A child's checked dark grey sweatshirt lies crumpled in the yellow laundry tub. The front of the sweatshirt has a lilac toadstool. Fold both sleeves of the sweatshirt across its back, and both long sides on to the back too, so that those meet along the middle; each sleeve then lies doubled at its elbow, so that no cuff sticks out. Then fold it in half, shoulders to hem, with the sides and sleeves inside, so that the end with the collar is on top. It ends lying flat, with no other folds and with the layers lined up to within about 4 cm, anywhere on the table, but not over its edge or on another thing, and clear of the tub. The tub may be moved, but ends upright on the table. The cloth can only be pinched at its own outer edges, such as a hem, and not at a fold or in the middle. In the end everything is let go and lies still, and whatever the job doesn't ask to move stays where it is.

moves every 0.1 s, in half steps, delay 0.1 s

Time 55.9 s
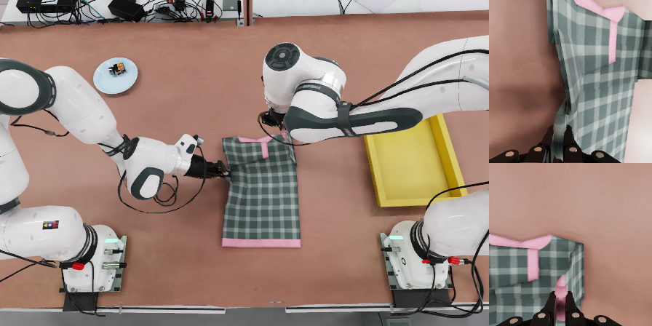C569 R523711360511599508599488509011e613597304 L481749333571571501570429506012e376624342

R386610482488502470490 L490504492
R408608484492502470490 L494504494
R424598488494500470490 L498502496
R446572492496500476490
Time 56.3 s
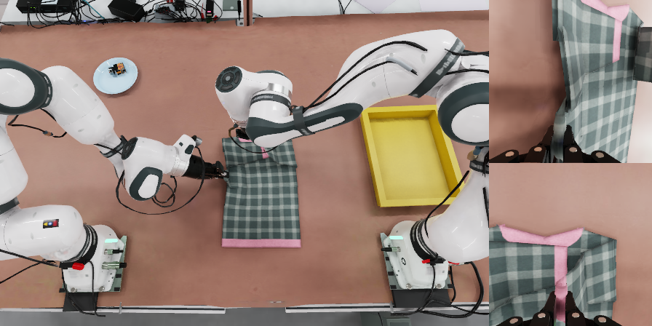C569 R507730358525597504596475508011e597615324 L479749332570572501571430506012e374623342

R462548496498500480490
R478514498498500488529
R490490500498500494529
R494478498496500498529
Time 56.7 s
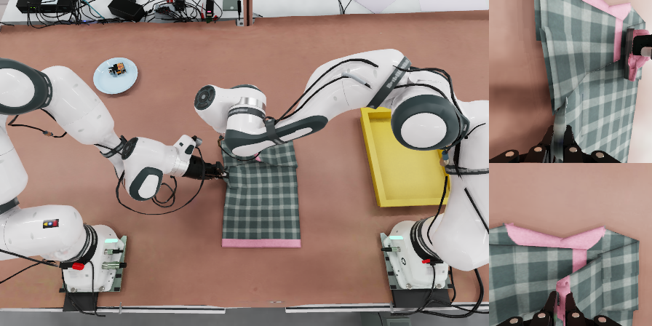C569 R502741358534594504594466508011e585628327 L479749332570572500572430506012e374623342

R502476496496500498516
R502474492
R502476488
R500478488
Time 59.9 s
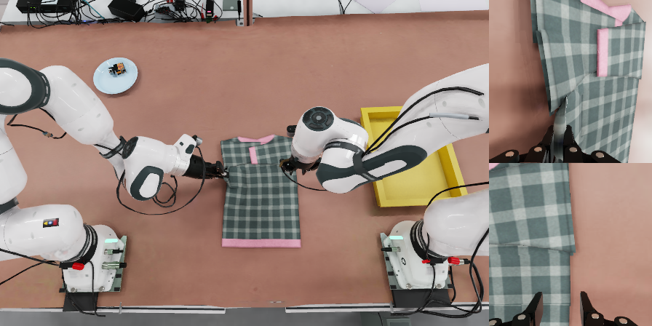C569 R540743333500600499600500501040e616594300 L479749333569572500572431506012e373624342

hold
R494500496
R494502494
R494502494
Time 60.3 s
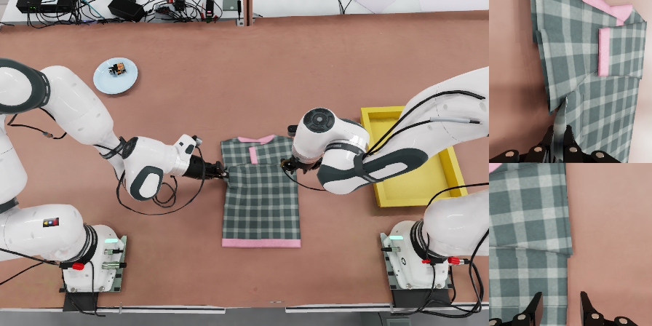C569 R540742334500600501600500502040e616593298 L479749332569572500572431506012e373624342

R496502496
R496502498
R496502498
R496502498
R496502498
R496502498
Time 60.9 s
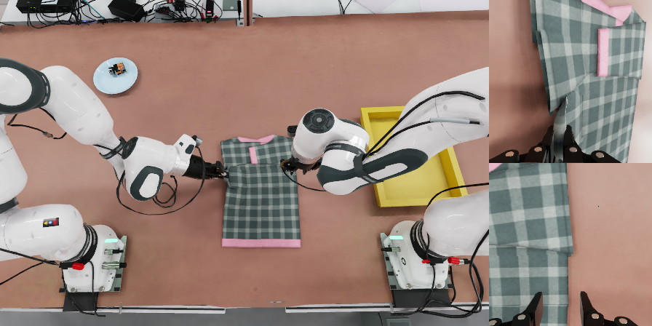C569 R540742334500600501600500502040e616593298 L479749333570572500572431506012e373624342

R496502498
R496502498
R496502498
R496502498
R496502498 L496484500500500510490
R496502498 L494468500498500518490
R496502498 L498432500498502530490
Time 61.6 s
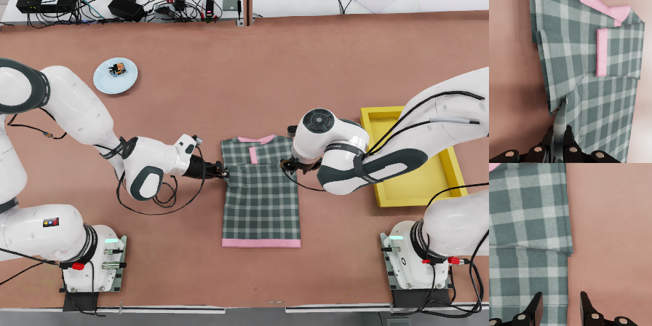C569 R540742334501600501600499501040e616593298 L479749333570572500571430506012e373624342

R496500498 L496402504498500538490
L506388512502498544490
L512394520506496548490
L530440522508494544490
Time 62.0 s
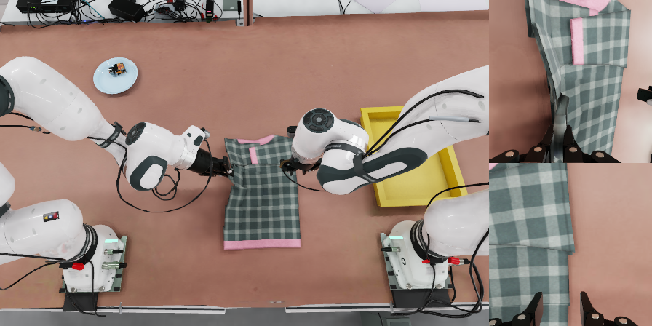C569 R540743333500600500600500501040e616593299 L484734330562578495579439506012e371608328

L554476524508492534490
L572516520506492520490
L584540514502494510490
L588556512500494504490
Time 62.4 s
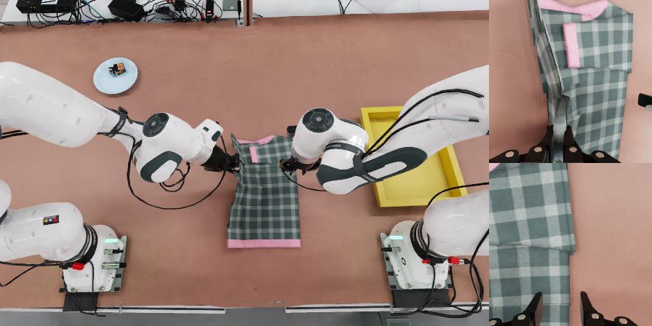C569 R540743333500600500600500501040e616594299 L490732331549587498587451504012e381598312

L588562514498494498490
L586560512496494494490
L580560512494494494490
L566552514494494494490
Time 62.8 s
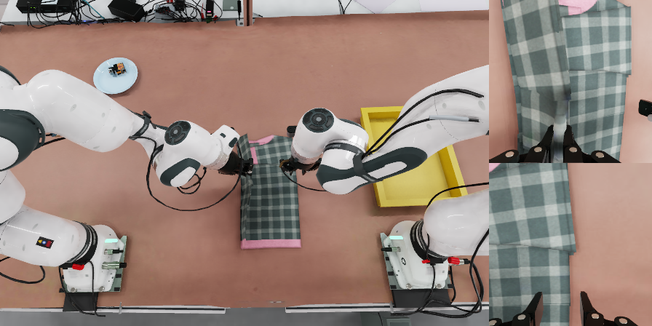C569 R540743333500600500600500501040e616594299 L500739331548588500588452503012e394603313

L556542514494494496490
L542526514496494496528
L530514514498494498528
L522504514498494500528
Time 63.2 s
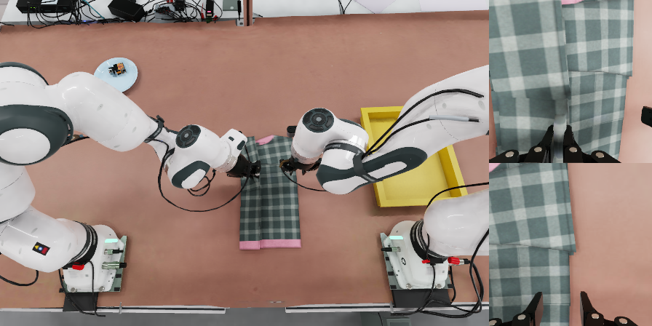C569 R540743333500600500600500501040e616594299 L505745331550587499587450504017e401609318

L516502514498496500517
L514500512498496500505
L514502512
L512502510
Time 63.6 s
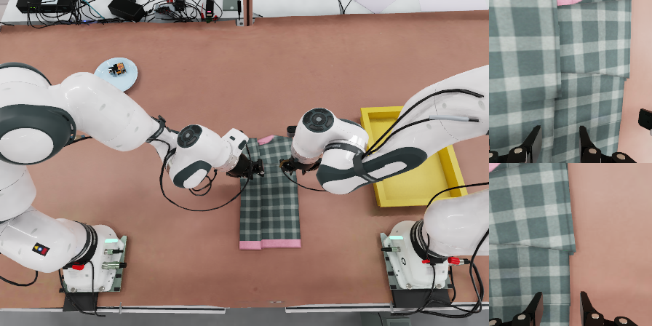C569 R540743333500600500600500501040e616594299 L506745331550586499586450504040e401609318

L508504506
L504506500
L502504498
hold
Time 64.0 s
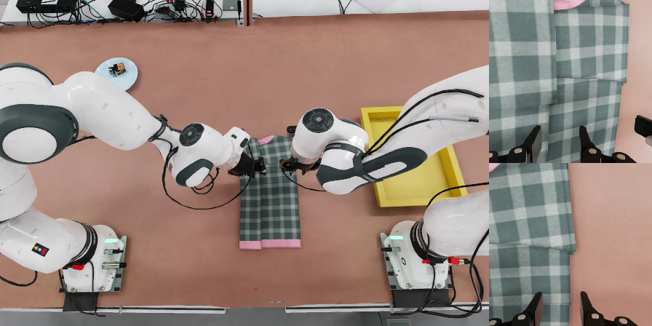C569 R539743333500600500600500501040e616594299 L508746333550586499586450506040e402610319

hold
L488478500
L476456500
L444420502502500504500
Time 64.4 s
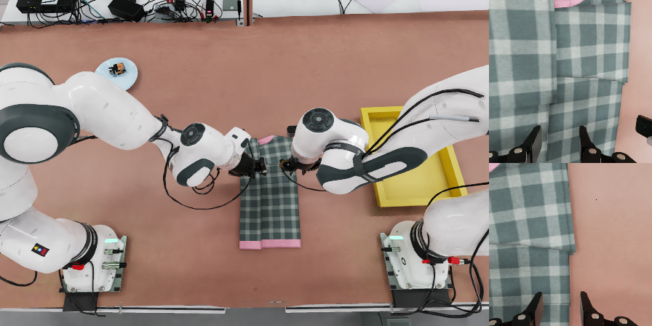C569 R540742333500600500600500501040e616594299 L508746332550586499586450507040e402610319

L410388506502500510500
L376382520506502518500
L374412522510502520500
L368436528514504524500
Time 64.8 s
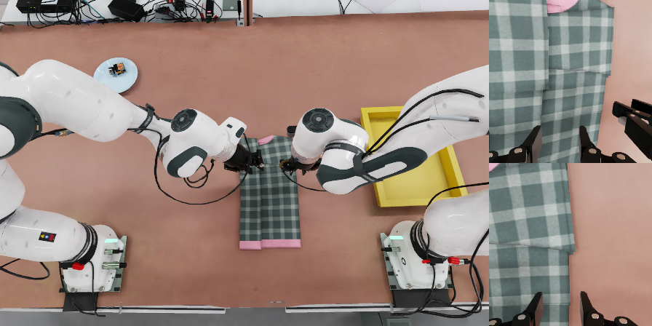C569 R540743333500600500600500501040e616594299 L506733332551586495586450509040e391604318

L384464520514506522500
L392470522512506522500
L394480530512506522500
L390484538512506522500
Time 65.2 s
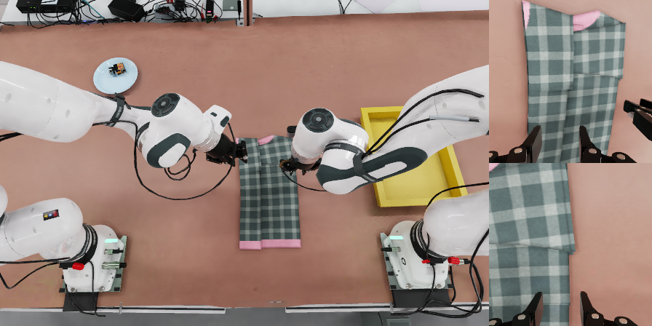C569 R540743333500600500600500501040e616594299 L491721336543590496590457508040e376595306

L394490542512506522500
L370496550512508528500
L348500560512510532500
L330506564510508534500
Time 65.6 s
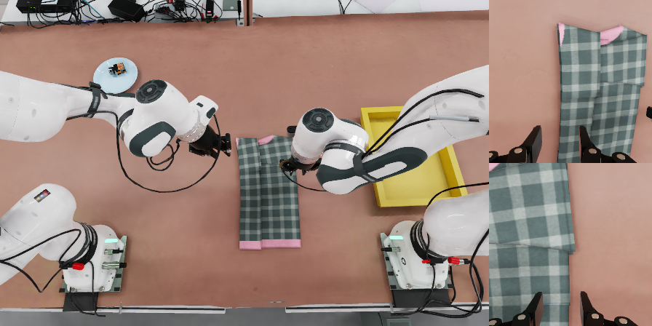C569 R540743333500600500600500501040e616594299 L475718341533594497594468505040e367592299

L328506558506508532500
L330508550502508530500
L334512544502508530500
L354526538502508526500
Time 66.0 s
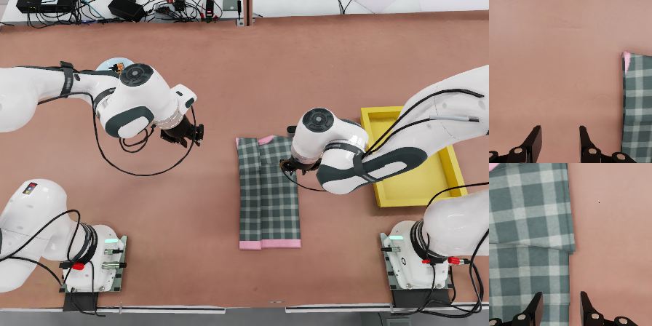C569 R540743333500600500600500501040e616594299 L450720352514599499599486503040e357592297

L374542534504510522500
L404550524504512516500
L422552520504512514500
L448540516506510512500
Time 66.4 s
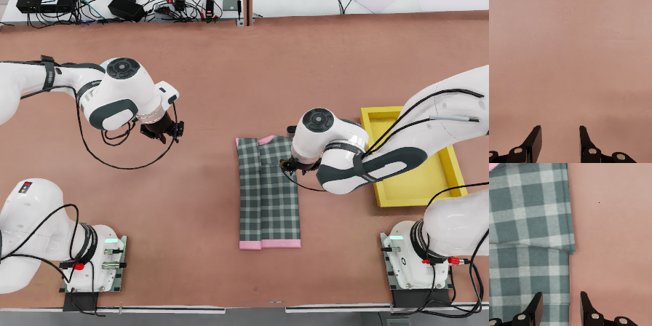C569 R540743333500600500600500501040e616594299 L433724356505600497600495503040e351593297

L466528516508510510500
L480518516510510508500
L484516516510512508500
L486514516510510506500
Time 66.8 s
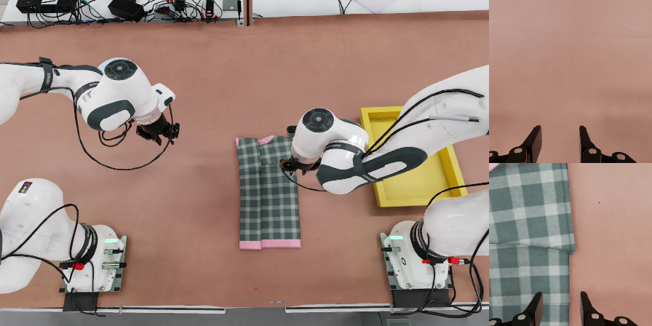C569 R540743333500600500600500501040e616594299 L429727356503600496600497503040e351593297

L486514516510510506500
L488512512508508504500
L490510508506506504500
L492506506
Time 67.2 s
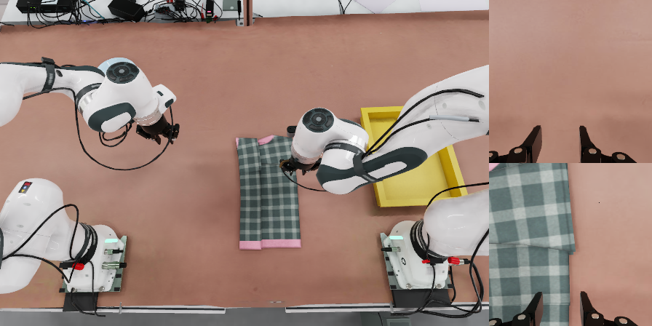C569 R540743333500600500600500501040e616594299 L428728358501600499600499499040e353592297

L496502502
hold
hold
L502496498
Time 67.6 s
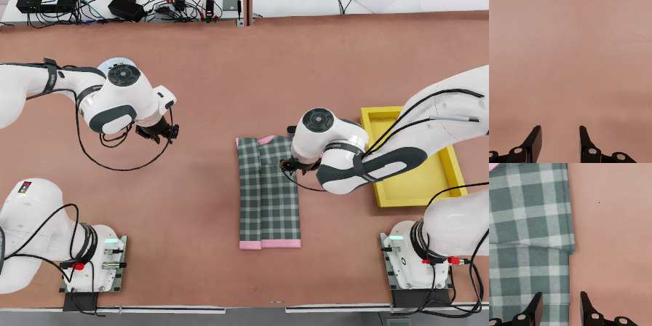C569 R540743333500600500600500501040e616594299 L427729358499600501600501498040e355592296

L502496498
L504496498
L504496498
L504496498
L504496498
L504496498
L504496498
L504496498
L504498498
L504498498
L502498498
hold
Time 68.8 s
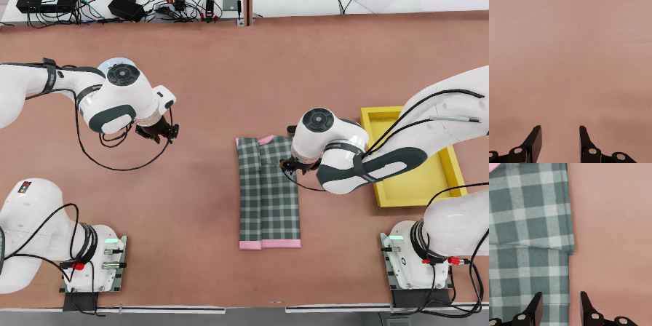C569 R540742333500600500600500501040e616593299 L427729358500600501600500498040e355592296

hold
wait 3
R500514500
R500528500
R500556498
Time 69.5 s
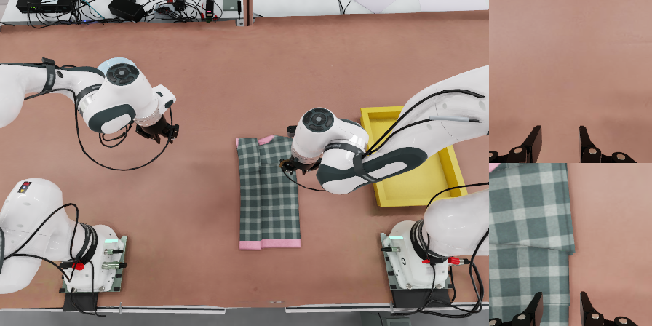C569 R540742333500600500600500501040e616593299 L428728358500600500600500498040e354592296

R498582496
R488588488496502504500
R482588480490502506500
R480576480488502506500
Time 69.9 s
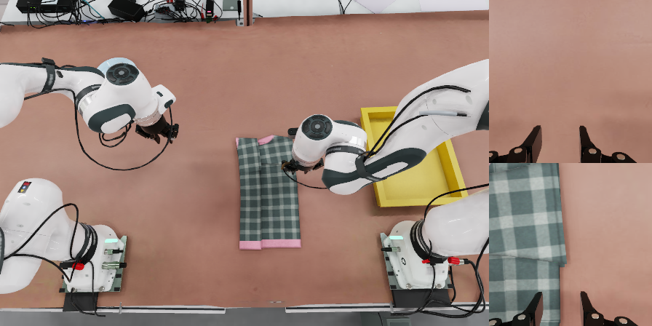C569 R542748335503600504600497503040e614596303 L427728358500600500600500498040e354592296

R478562486490504506500
R478552490492504504500
R478544490494504504500
R480538490496502504500
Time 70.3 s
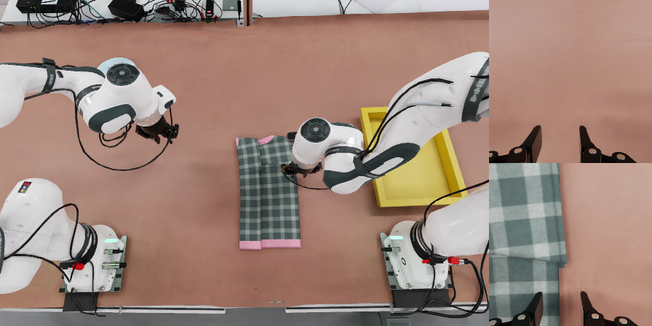C569 R542754334502600502600498503040e612599310 L427729358500600500600500498040e354592296

R482534490496502504500
R484532490496502504500
R484532490496502504500
R484532490496504504460
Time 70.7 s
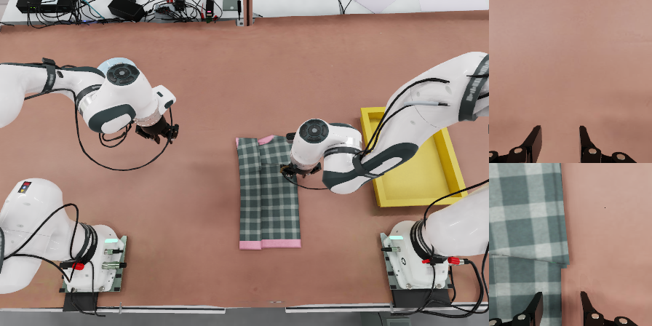C569 R542755334502600502600498503040e612600311 L427729358500600500600500498040e354592296

R486530488494502504460
R490526486494502502463
R494520488494500502480
R500500500500500500500
